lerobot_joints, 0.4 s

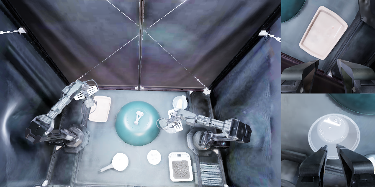R joints -26 -18 39 2 67 -46, 95 -244 116, -2 2 -100, 94 34 -2, 15. L joints 63 -17 22 0 84 123, 244 350 207, 2 0 -100, -48 88 -1, 35. Camera -213 4 1236, 44 -1 -90, 2 -100 2
{"right_j1.pos": -25.6, "right_j2.pos": -17.7, "right_j3.pos": 39.3, "right_j4.pos": 2.4, "right_j5.pos": 66.8, "right_j6.pos": -45.9, "right_grip.pos": 24, "left_j1.pos": 62.7, "left_j2.pos": -17.5, "left_j3.pos": 22.1, "left_j4.pos": 0.4, "left_j5.pos": 83.6, "left_j6.pos": 123.3, "left_grip.pos": 56}

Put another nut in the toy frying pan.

{"right_j1.pos": -26.4, "right_j2.pos": -16.3, "right_j3.pos": 43.3, "right_j4.pos": 2.1, "right_j5.pos": 60.9, "right_j6.pos": -46.6, "right_grip.pos": 26, "left_j1.pos": 62.7, "left_j2.pos": -17.5, "left_j3.pos": 22.1, "left_j4.pos": 0.4, "left_j5.pos": 83.6, "left_j6.pos": 123.3, "left_grip.pos": 57}
